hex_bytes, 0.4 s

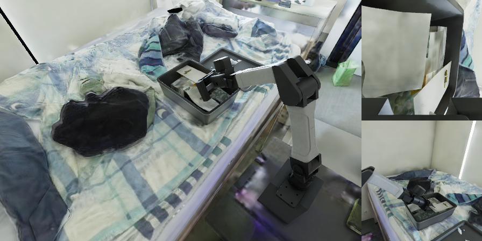R 106 634 805, -57 57 59, -40 -82 41, 26. Camera 722, -3 76 65, 100 4 0

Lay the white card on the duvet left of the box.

8088098017C27F8813FFF
